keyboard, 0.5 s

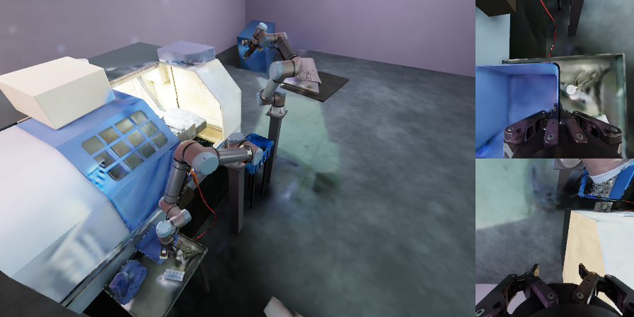R 74 699 2068, -42 88 22, -47 0 -88, 88. L -428 1351 623, -14 99 8, 86 16 -49, 4. Camera 1117, 0 68 73, 100 0 0

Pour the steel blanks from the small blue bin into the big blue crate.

L> a3 f27 w2 x4
